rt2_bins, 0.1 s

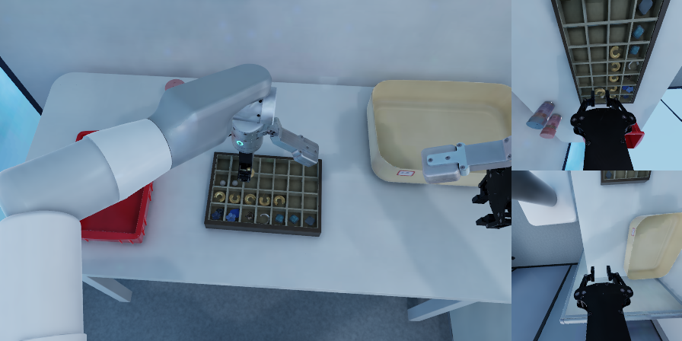R 383 -294 269, 0 -1 -100, 100 2 0, 30. L 511 91 79, 3 3 -100, -100 4 -3, 23. Camera 122 37 862, 45 4 -89, 9 -100 0

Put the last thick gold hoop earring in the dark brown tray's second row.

0 128 128 128 128 128 128 147 120 108 125 127 129 115 189
